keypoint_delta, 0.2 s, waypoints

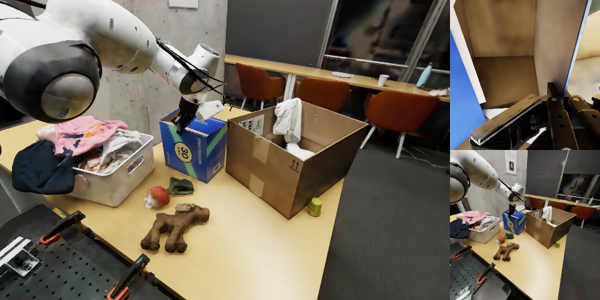R -157 421 804, -34 92 19, -49 0 -87, 5. Camera 635, 3 53 85, 100 -5 0

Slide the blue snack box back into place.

R505500494497500494503500503
